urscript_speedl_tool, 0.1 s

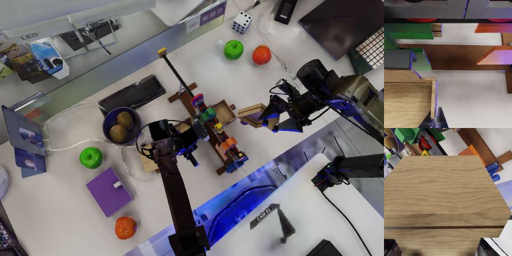R 229 769 198, -64 73 -24, 77 59 -25, 62. L 18 965 184, 52 80 30, 54 -4 -84, 3. Camera 1062, 1 97 23, 100 -1 0

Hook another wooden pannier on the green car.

speedl(in_tool([-0.018, -0.015, -0.005, 0.00, -0.11, 0.02]), a=5) # right
rq_move(193) # right
speedl(in_tool([0.000, 0.000, 0.000, 0.00, 0.00, 0.00]), a=5) # left
rq_move(255) # left
